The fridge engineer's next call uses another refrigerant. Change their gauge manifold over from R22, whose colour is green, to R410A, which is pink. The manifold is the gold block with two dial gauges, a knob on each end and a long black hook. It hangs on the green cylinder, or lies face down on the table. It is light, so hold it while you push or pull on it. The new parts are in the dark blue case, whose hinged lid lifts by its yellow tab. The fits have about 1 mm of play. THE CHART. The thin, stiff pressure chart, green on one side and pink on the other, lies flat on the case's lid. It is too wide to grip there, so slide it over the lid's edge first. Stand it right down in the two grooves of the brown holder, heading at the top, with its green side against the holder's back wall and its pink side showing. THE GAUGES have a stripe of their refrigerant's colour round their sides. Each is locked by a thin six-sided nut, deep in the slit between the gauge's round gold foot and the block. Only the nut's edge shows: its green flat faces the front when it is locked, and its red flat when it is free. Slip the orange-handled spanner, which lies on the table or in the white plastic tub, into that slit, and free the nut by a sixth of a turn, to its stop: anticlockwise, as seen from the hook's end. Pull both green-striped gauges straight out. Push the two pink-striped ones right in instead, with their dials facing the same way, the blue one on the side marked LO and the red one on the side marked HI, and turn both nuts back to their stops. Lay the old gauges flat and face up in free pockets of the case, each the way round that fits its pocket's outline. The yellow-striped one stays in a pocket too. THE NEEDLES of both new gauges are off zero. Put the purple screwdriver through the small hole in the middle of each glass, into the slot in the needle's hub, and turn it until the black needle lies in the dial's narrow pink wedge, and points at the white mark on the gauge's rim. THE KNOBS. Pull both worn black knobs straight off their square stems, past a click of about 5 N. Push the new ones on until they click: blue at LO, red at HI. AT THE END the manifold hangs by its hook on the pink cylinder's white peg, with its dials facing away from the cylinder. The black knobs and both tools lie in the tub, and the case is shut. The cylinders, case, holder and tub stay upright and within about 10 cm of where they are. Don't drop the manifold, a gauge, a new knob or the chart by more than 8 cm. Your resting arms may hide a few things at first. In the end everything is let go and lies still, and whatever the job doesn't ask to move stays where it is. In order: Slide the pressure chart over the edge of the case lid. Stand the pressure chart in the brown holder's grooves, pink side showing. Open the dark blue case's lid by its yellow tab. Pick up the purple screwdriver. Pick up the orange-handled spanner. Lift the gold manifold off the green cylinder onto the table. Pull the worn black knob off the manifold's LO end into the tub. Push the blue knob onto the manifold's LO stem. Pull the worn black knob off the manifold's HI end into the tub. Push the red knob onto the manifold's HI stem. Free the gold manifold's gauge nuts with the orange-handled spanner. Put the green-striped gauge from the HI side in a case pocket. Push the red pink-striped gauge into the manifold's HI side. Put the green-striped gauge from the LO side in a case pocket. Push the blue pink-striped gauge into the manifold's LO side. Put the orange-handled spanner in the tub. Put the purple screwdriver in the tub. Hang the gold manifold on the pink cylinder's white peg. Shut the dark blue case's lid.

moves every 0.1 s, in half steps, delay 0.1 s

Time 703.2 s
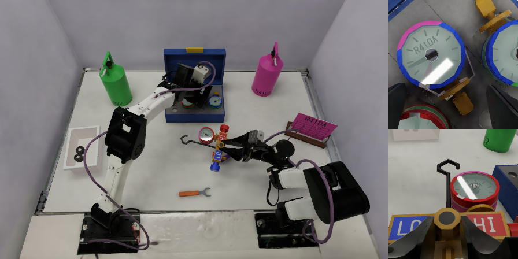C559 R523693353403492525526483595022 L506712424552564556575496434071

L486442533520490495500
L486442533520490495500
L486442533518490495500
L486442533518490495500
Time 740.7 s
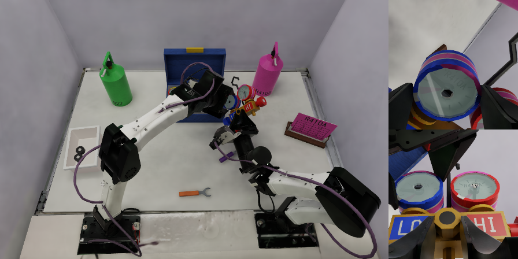C559 R537673376474479594563422500022 L530681393541570559533429562058

R502496500 L505504484
L505504484
L505504484
L505506486
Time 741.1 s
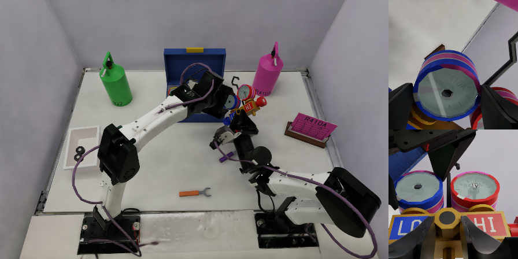C559 R537673375474478594563422500022 L530681393541569560532428561058

L505506488
L507506488
L507506488
L507506488496504502490
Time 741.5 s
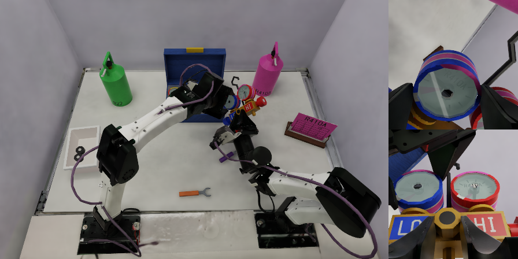C559 R537673375474478594563422500022 L530680393540568561531427561058

L507506488496504502490
L505506488496504502490
L505506490496504502490
L505506490496504502490
L505506490
L505506490
L505504490
L504504492
L506504492
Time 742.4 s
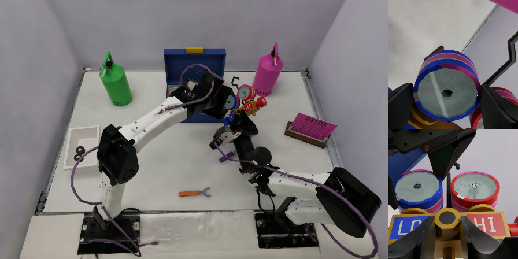C559 R537673375474478594563422500022 L529680392540569561531428561058

L506506494
L506504494
L508504494
L508504494
L506504494
L508504494
L506504494
L506506494498504500514
L506506494498504500515
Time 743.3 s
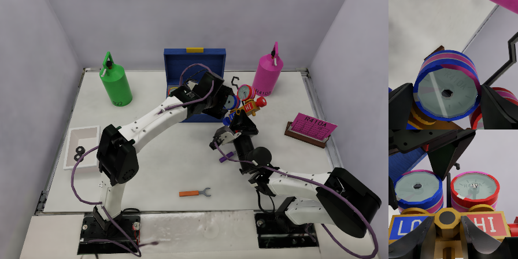C559 R537672375474478594563423500022 L529680392540569561531428562058

L493496488496504500514
L470478506
R494498500 L447462521506490500500
R492496500 L435450523508488500500
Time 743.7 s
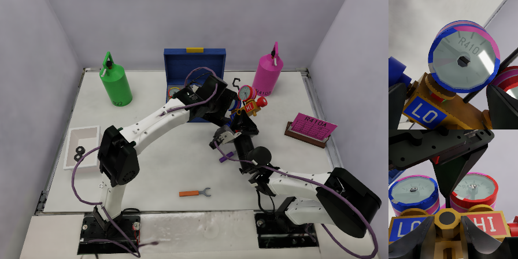C559 R537673375475479595562422499022 L533682385544573552538433564071

R494496500 L420430536514484499500
R496500500 L409414545520484497500
L402428539530498502463
L394450532538510506463
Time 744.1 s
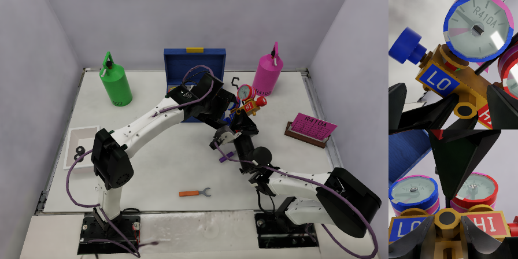C559 R537672375474478594563422499022 L529677378548575546542434563066

L393486516545526514474
L405500511555538515500
L415508508561546515500
L419510508565548514500
